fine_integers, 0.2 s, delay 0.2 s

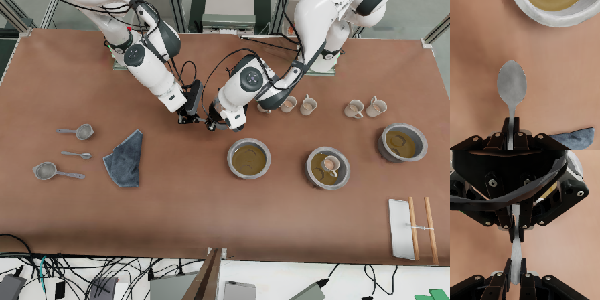R 470 -102 221, 8 39 -92, 98 -19 0, 15. L 479 -54 213, -7 -39 -92, 98 -18 0, 9. Camera 881 24 1037, -32 -1 -95, -3 100 0
47015,-10166,22057,-22020,-18103,-4540,1465,47886,-5401,21256,21839,18277,-4513,871

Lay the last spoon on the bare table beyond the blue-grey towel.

46773,-9521,22239,-21948,-18072,-4675,58,47493,-6301,22311,21820,18050,-4679,4823
